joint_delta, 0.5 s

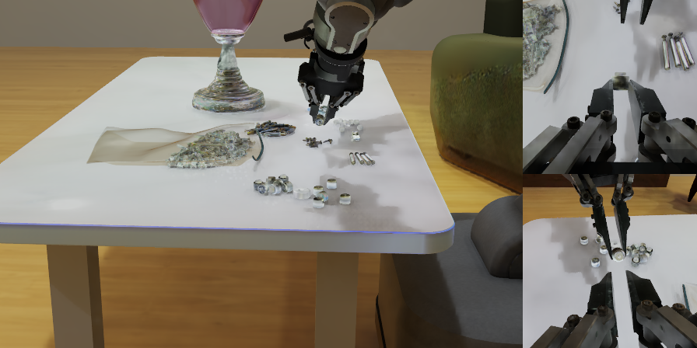R joints -67 65 -10 88 -8 11 -35, 264 108 105, 16 89 -42, 98 -10 16, 14. L joints 56 -29 22 -95 -5 -10 34, 275 167 87, 13 -67 -73, -99 -3 -15, 14. Camera 286 1347 365, 6 -95 -30, -100 -7 0

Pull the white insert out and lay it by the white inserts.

R507514494486493498504499 L461473511546509421566486
